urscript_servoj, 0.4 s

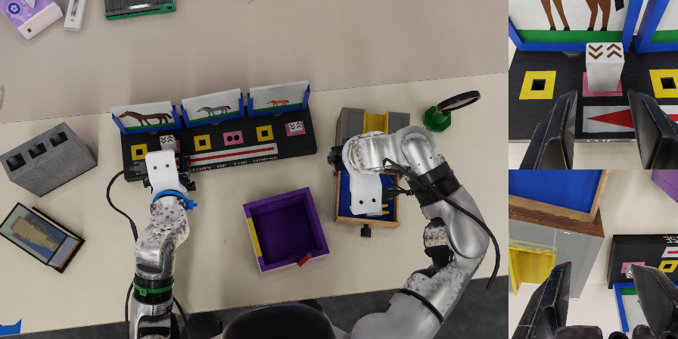R joints -71 -61 46 15 -25 -69 79, 317 -171 113, 26 3 -97, -4 100 2, 45. L joints -23 12 -2 -19 -31 61 28, 370 143 52, 86 4 -51, 5 -100 0, 37. Camera 70 17 958, 28 -3 -96, -11 -99 0
servoj([-1.2430, -1.0728, 0.8050, 0.2611, -0.4410, -1.2129, 1.3845]) # right
rq_move(112) # right
servoj([-0.4027, 0.2146, -0.0309, -0.3301, -0.5442, 1.0635, 0.4938]) # left
rq_move(138) # left

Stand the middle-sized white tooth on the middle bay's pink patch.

servoj([-1.1920, -1.2730, 0.9491, 0.1739, -0.3007, -1.2318, 1.3232]) # right
rq_move(109) # right
rq_move(136) # left
